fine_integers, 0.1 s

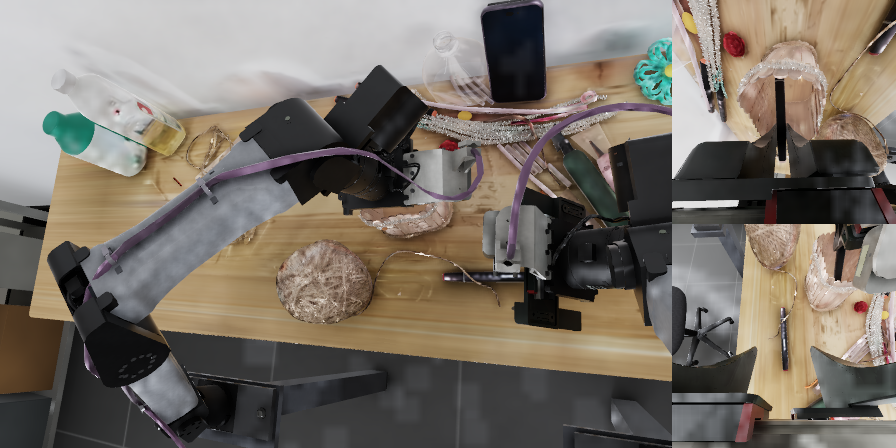R 218 -151 81, 0 86 -51, 100 -1 -2, 86. L 325 36 85, 13 -2 -99, -99 -2 -13, 13. Camera 136 -211 703, 20 43 -88, 8 -90 -42
21755,-15097,8148,-15999,-15713,-8970,8595,32451,3585,8489,-21785,21474,-1736,1329

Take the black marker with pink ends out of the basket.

21754,-15096,8143,-16015,-15725,-8961,8700,32243,5397,14489,-22268,22379,-4114,0
